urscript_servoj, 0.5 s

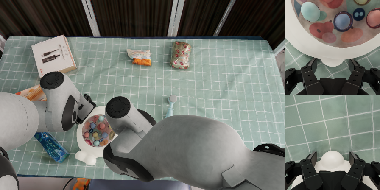R joints 18 25 18 -133 -18 156 105, 406 61 24, -1 0 -100, -98 17 1, 66. L joints -3 20 4 -140 -4 160 80, 479 264 23, -1 0 -100, -86 51 0, 66. Camera 225 -17 873, 40 2 -92, 6 -100 0
servoj([0.3083, 0.4333, 0.3069, -2.3271, -0.3163, 2.7144, 1.8372]) # right
rq_move(57) # right
servoj([-0.0438, 0.3517, 0.0618, -2.4479, -0.0667, 2.7947, 1.4009]) # left
rq_move(57) # left

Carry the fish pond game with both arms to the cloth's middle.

servoj([0.3177, 0.4507, 0.2967, -2.3234, -0.3282, 2.7354, 1.8484]) # right
rq_move(190) # right
servoj([-0.0412, 0.3684, 0.0571, -2.4454, -0.0687, 2.8104, 1.3995]) # left
rq_move(191) # left
